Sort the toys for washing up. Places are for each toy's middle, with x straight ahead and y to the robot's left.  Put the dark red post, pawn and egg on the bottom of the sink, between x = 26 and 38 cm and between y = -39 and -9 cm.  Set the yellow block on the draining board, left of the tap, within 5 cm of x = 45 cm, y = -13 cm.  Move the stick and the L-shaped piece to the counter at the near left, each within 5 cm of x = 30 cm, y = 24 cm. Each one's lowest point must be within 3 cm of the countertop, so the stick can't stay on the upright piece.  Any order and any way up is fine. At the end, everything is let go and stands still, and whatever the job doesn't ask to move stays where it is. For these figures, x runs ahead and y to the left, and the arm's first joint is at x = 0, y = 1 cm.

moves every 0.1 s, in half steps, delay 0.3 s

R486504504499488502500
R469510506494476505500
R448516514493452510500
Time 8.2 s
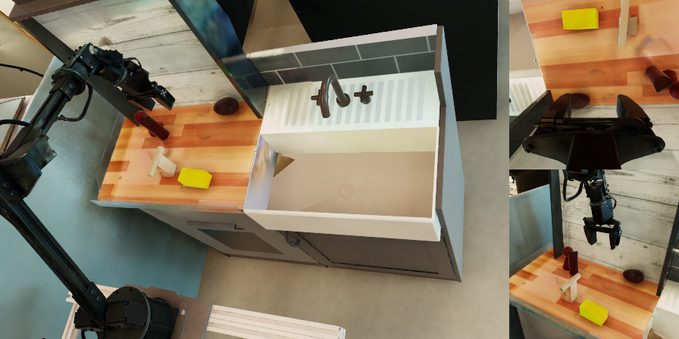C553 R382641378518598502407517533056

R427522520494434515500
R423528515489428516500
R422528509485426514500
R433528508488438513500
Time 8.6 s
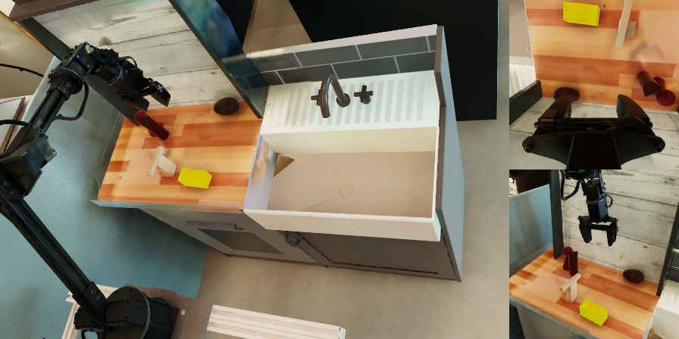C553 R375642381513599505401513506056

R440528507488446511500
R451528504491460508500
R458528502494472507500
R470530502496482505500
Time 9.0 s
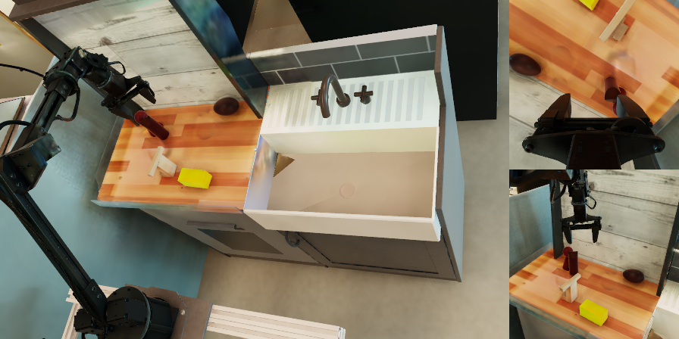C553 R364645384504600504408505461056

R482534503499490504500
R495520496498496501500
R503506490494500500500
R502500492
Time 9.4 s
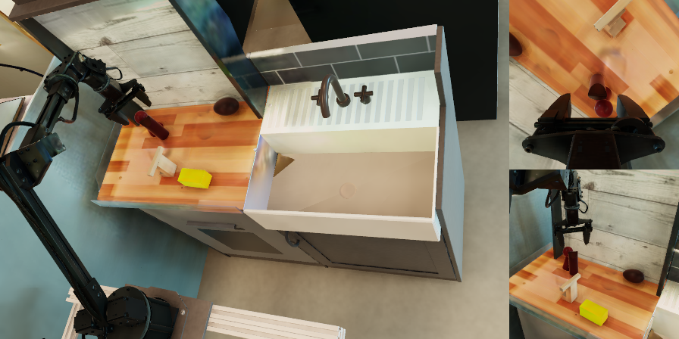C553 R359650386502600503413503450056

R499502496
R499504496
R497504495
R497502495
R497502495
R497502495
R499502496
R497502497
R496502499
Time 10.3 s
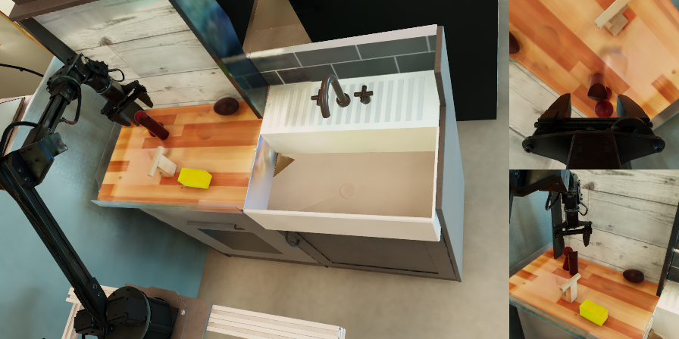C553 R359650386502600502413503450056

hold
R493532494
R486560492
R489568488495500503500
R491566489493500502500
R494548492
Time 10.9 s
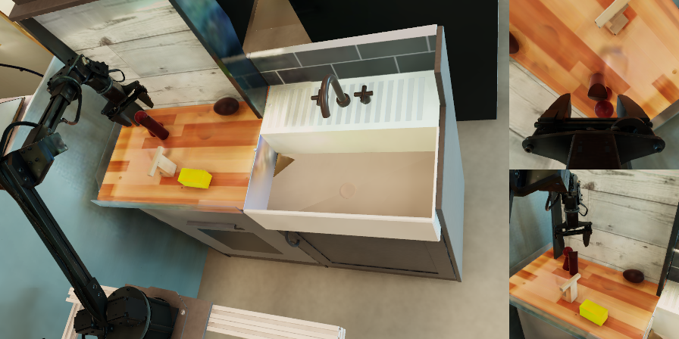C553 R359654386501600504413503450056

R496534493
R501512496498500499485
R504496501500498500485
R502496501500498500460
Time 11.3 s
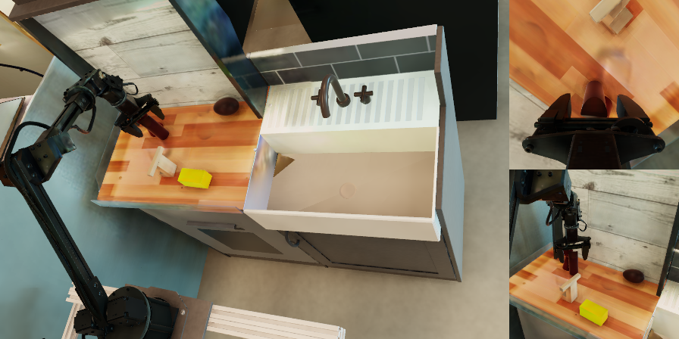C553 R358663385501600502413501450056

R500500500500498500460
R501502498500498500471
R502502499498498499474
R500500500500498500474
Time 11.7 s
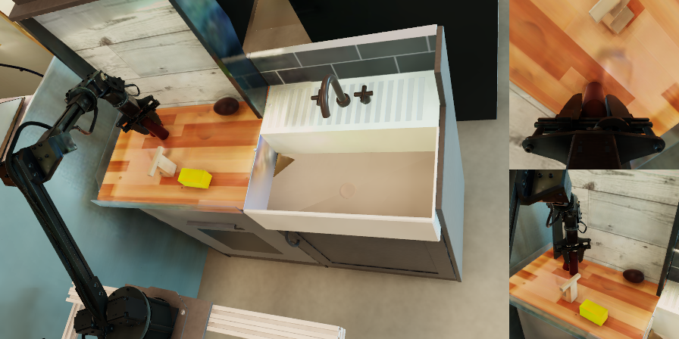C553 R358663385500600502413501450027

R500502500500498500474
R499482502
R501460504502498501490
R500444506
R500432506
R502440507
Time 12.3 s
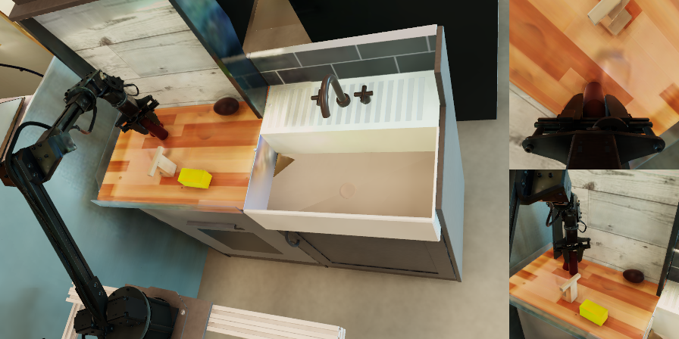C553 R358661384501600500413500450027

R501454504
R502482501
R501504498500500500490
R501506498
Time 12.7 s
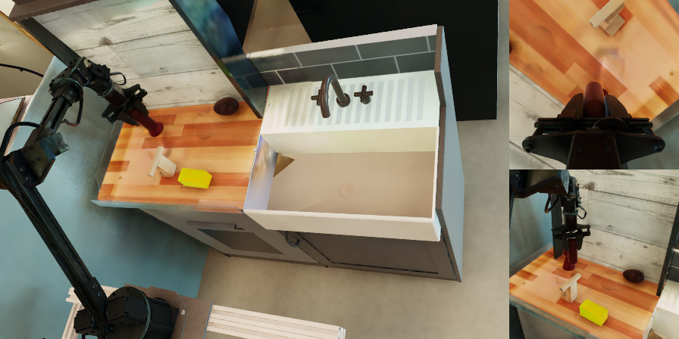C553 R358651385501600501413501450027

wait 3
R509492496
R517480492500502500490
R557486475500512500490
R597494462502520501490
R629502452502530501490
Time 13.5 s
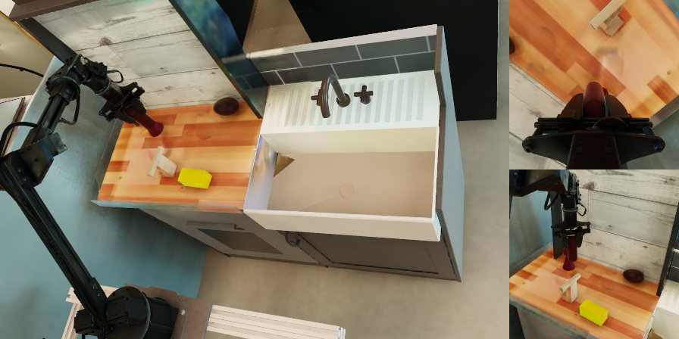C553 R359650384500600501413501450027

R642506450502536499490
R643510446502540499490
R641514445502542501490
R642518443500544500490
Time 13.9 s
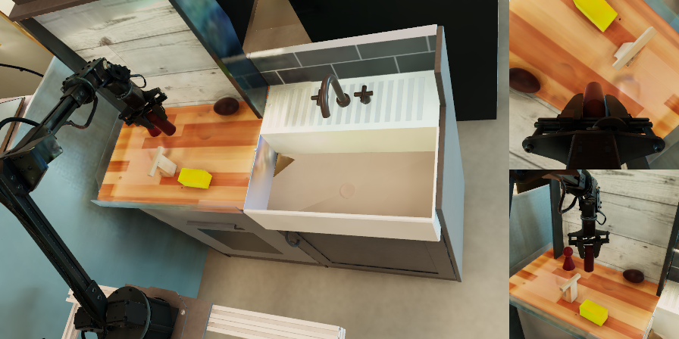C553 R379652375501600500406501465027

R644518442500546500490
R643520440500546500490
R643522438500548500490
R641526437500546500490
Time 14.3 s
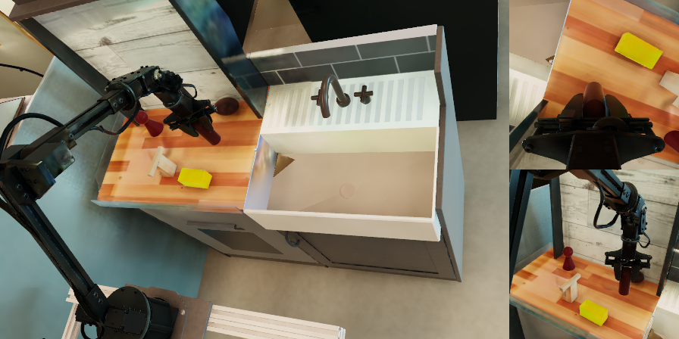C553 R404656365501600500400501492027

R640528435500544500490
R641536433498542499490
R644538434498540499490
R639556437500534500490
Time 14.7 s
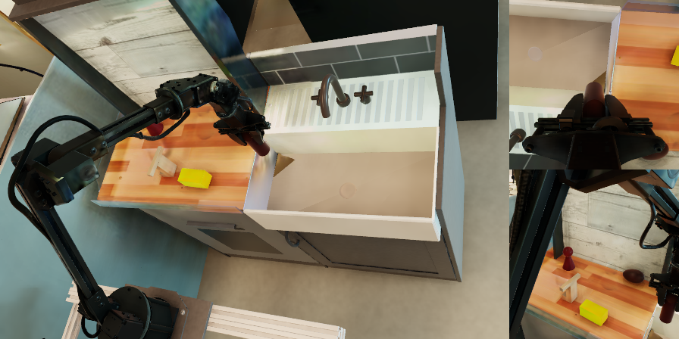C553 R429659354500600500402500522027

R636572435501528498490
R599586446499520498490
R568592459499514498490
R536576477500506500490
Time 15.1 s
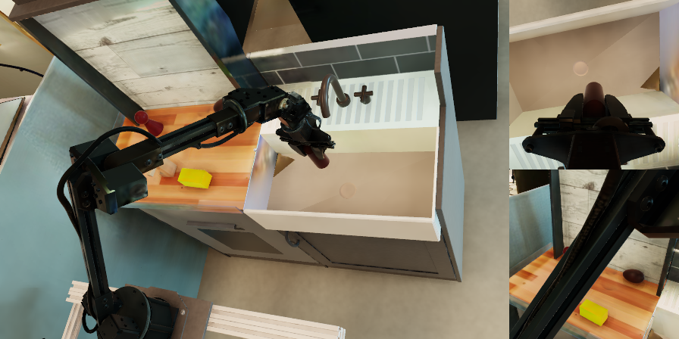C553 R456668344502600502410501543027

R511560491
R505538497
R502526501
R493512502499500502504
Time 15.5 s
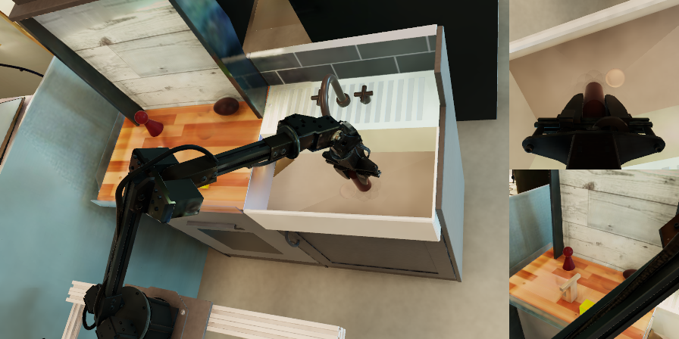C553 R465683339502600501413502549027

R485504502496502505500
R489500501497500503517
R498500501500500500517
R498500501500502500511
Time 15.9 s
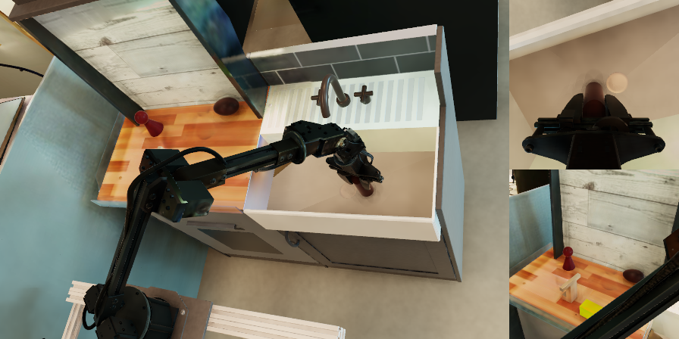C553 R464686339502600501413501549027

hold
hold
hold
hold
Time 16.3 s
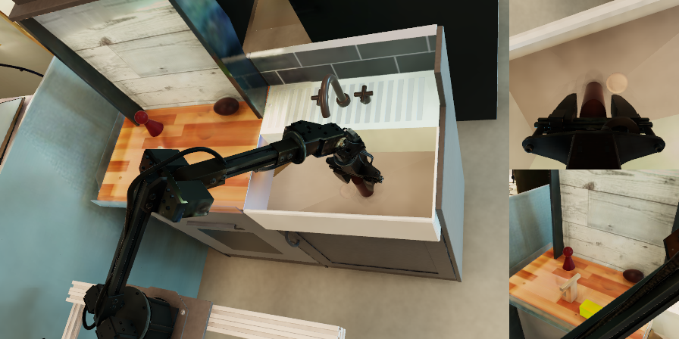C553 R464686339502600501413501549042

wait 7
R500480500500500500513
R498458499500500500513
R476424505500508500507
R455396510501516498500
R423400521503532497500
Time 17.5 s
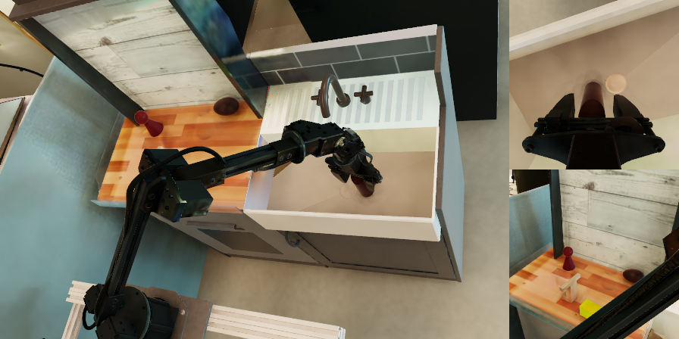C553 R464683338501600500413501549054

R397416526503544497500
R380444525501550498500
R375460528501556496500
R375474530503558497500
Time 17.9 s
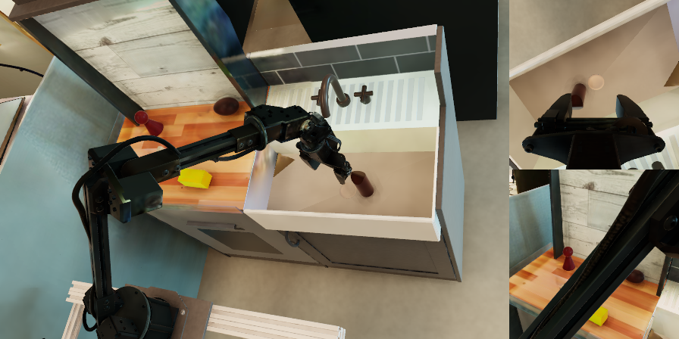C553 R449667339499600499427500568055

R377482529502556499500
R374486526502558499500
R370488525502560499500
R363490527502556501500
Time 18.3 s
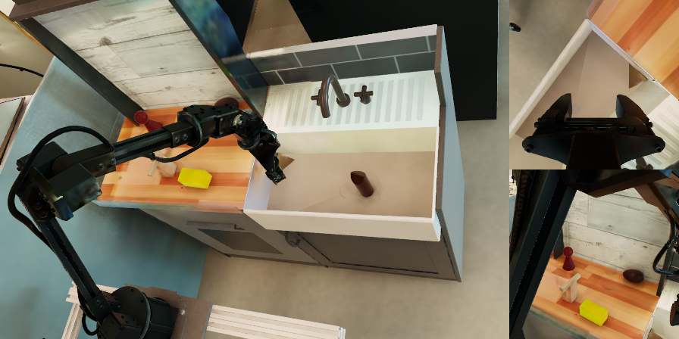C553 R425662344500600499466501594055

R357492525504552501500
R375496520504538501500
R395496517502526501500
R426506510500518500500
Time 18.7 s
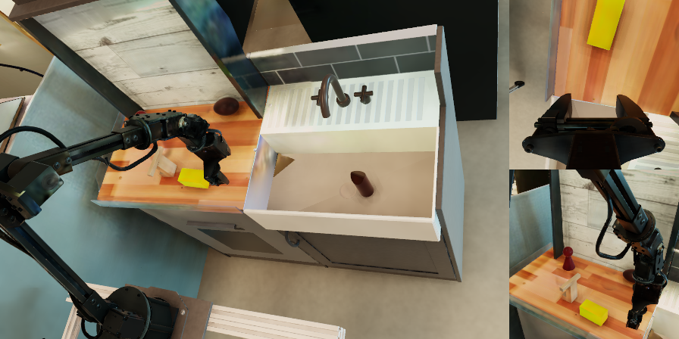C553 R401661348500600500514500599055

R445514503498510501500
R469518499498506501500
R485518500
R498508501
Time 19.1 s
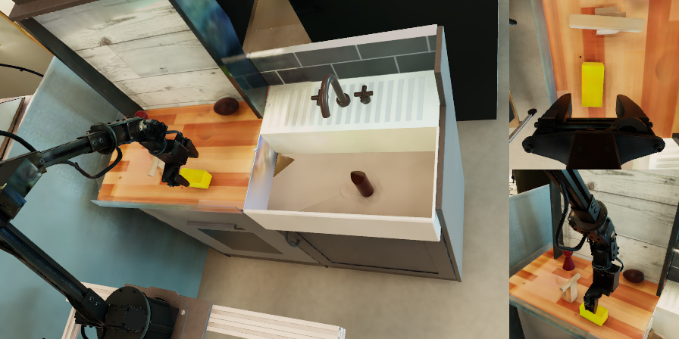C553 R385661351500600501528499596055

R505498504498504499500
R505496504
R503498503
R503500503
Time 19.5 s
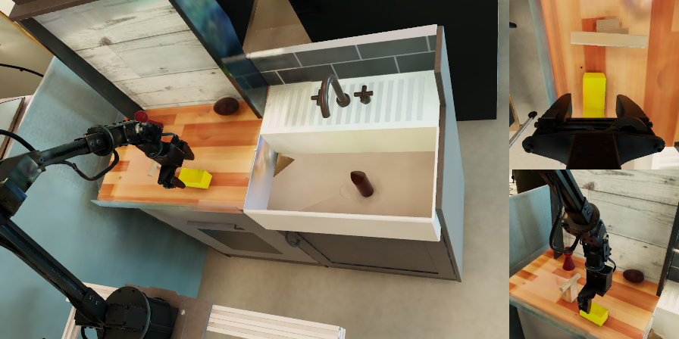C553 R384663351500600501527499596055

R503498505
R503498505
R503498503
R503498503
R503498505
R503498505
R503498503
R503498503
R503500505
R503500505
R503498503
R503498503
R503500505
R501500504
R503498503
R503498503
R503500505
R503500505
R503498503
R503498503
R503500505
R501500504
R504520499
R508542494
R507548492
R503546490
R503534497
R503526497
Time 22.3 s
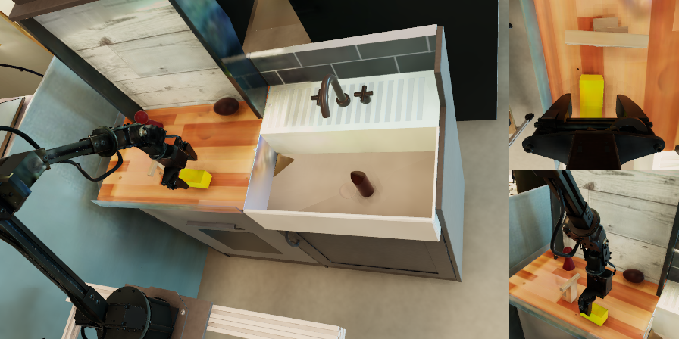C553 R384668351500600502528498596055

R502510501500502500489
R501498504500502500489
R503496505500502500460
R503498505500502500460
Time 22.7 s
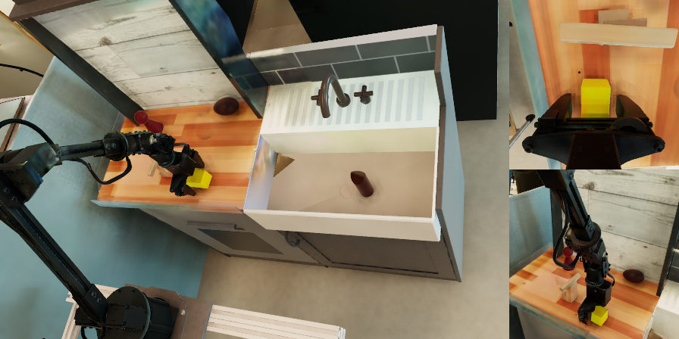C553 R384673351500600501528499596050

R503498505502502501469
R503500505502502501472
R503498505502502501472
R501498504502502501472
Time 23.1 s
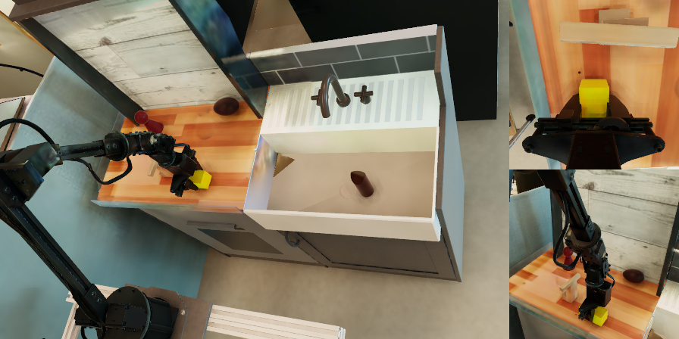C553 R384673351500600501528499596029

R502484501500502500490
R503470497498504499490
R506448508
R507432519507506498490
R507440519509506498490
R507452512507504498490
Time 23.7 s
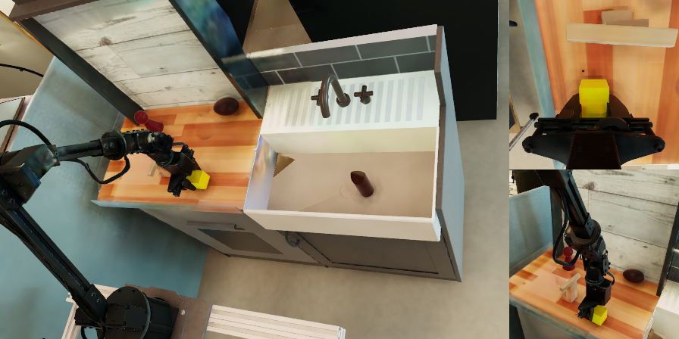C553 R383669349500600497528503596029

R503480503504502499490
R501496502504500501490
hold
hold
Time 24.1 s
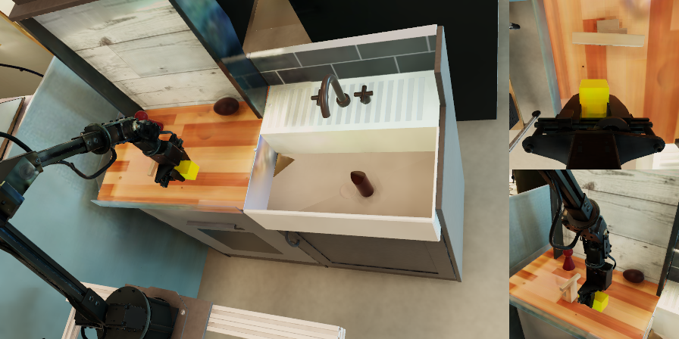C553 R384660351500600500529500596029

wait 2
R526500505500494500490
R545502509500486500490
R591504518500468500490
R624506524500452500490
R643510523500448500490
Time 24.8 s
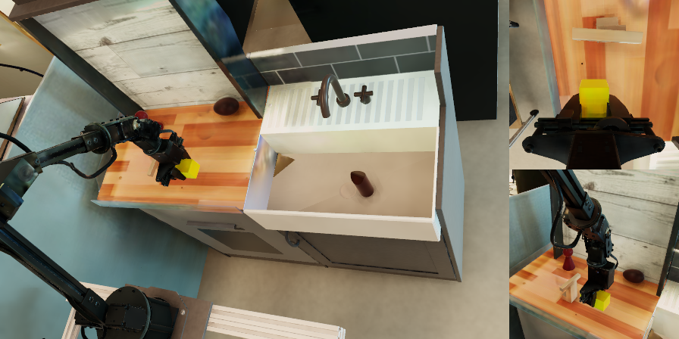C553 R387660352500600502524498597029

R646512522498444499490
R645510526498442499490
R644512529498438501490
R624514538496446501490
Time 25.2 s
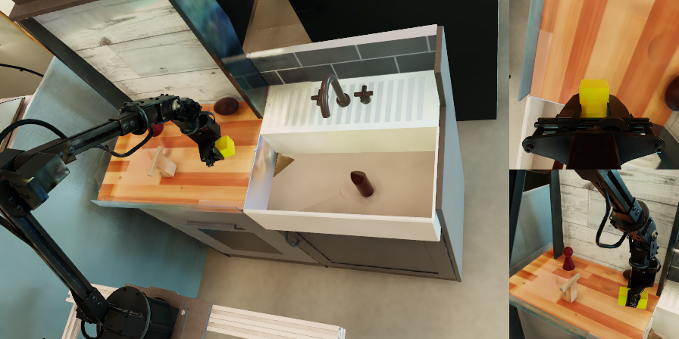C553 R411660358501600502480498598029

R603516547496456499490
R550530563498462499490
R508546571498470501490
R493556552501480498490
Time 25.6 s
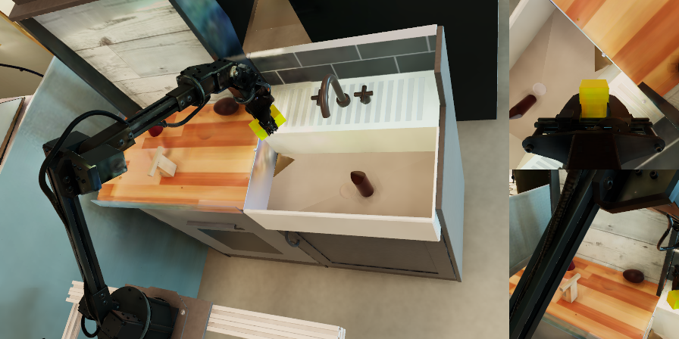C553 R435660367501600501442499582029

R490558533504488495490
R492542514501492498490
R498524506501494498490
R499512496498498499504
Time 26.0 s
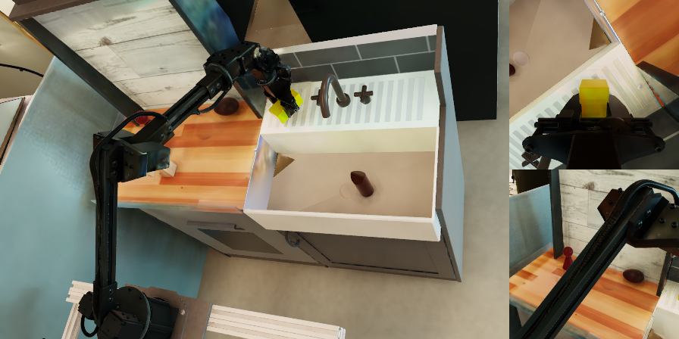C553 R437669376501600502433499575029

R499504489495502503500
R500502492497500503517
R501500498499500502517
R499502498498500501511
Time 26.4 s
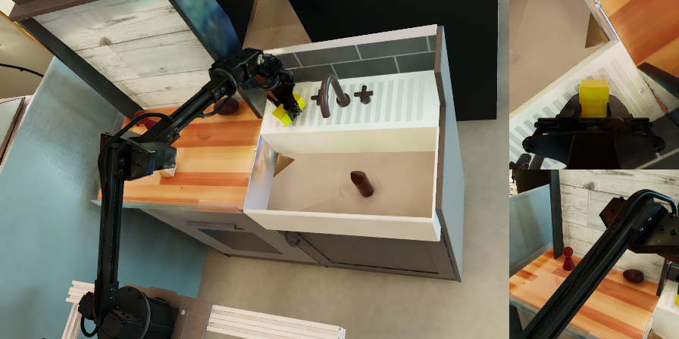C553 R437671377502600502433499574029

hold
hold
R499504498
R499504498
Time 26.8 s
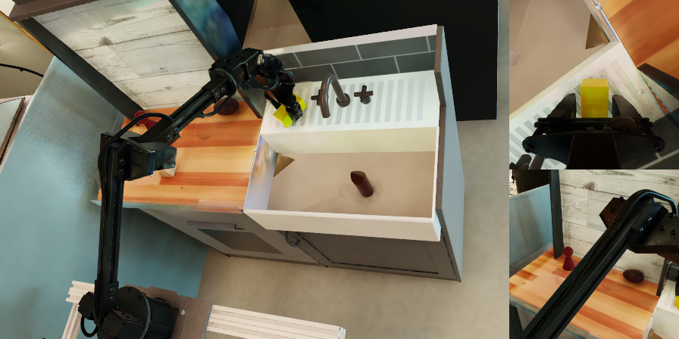C553 R437671376501600502433499574044

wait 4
R499480498500498500511
R499456496500500500511
R488436469508510500506
R477418443514522502500
R462428431522534504500
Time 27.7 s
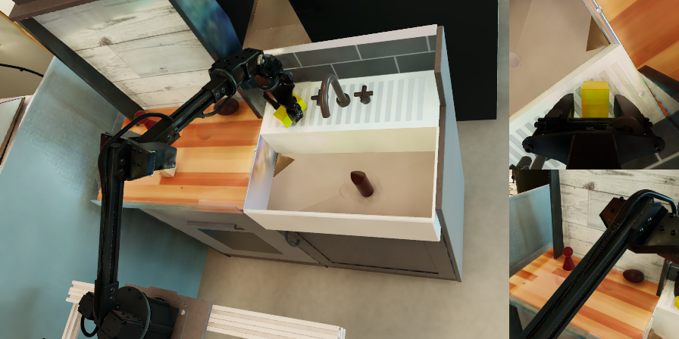C553 R436670375500600500433500574054

R453446432528546504500
R426450476529554506500
R404444528531560509500
R392442577537558509500
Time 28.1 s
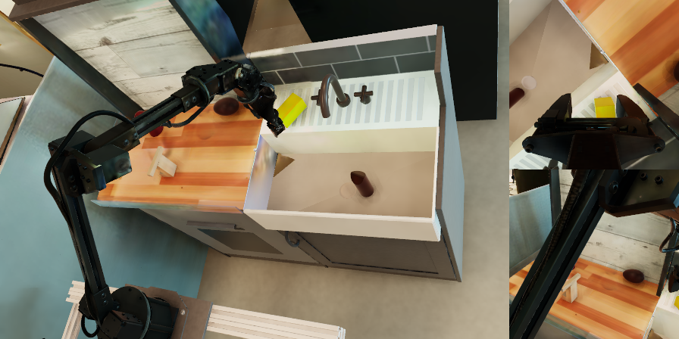C553 R428660362497599511447489584055

R382446603539554509500
R401484598529536506500
R423516586520522502500
R455532560510512501500
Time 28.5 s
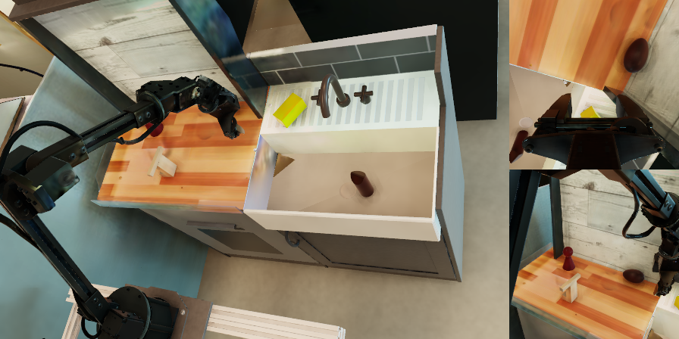C553 R411650373502594535495465593055

R475542534504504501500
R490534520503506503500
R496520513
R499510504499502502500
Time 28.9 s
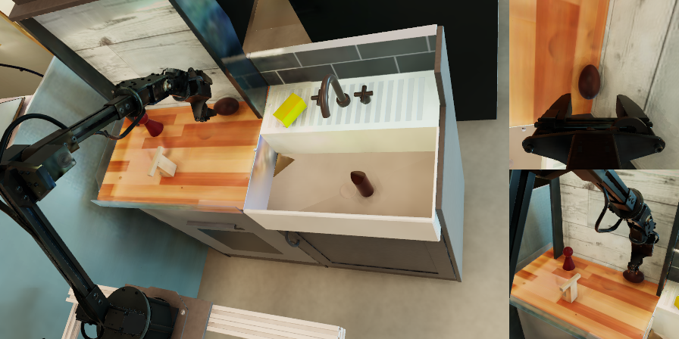C553 R401654385504590544505456590055

R500506494497502503500
R499500496
hold
R499496502
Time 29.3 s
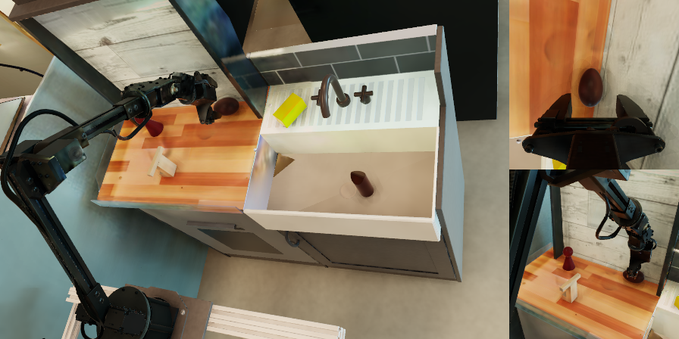C553 R402658386504590543506456590055

R499496504
R497498503
R498496501
R498496501
R499496504
hold
R499496502
R499496502
R497498503
R497496503
R498496501
R499496502
R499496502
R499496504
R497498503
R497496503
R498496501
R499496502
R499496504
hold
R497496503
R498496501
R498516508502500499500
R496534515504498499500
R494554513
R492562512498496499500
R490546497479496500500
R490528483462500503500
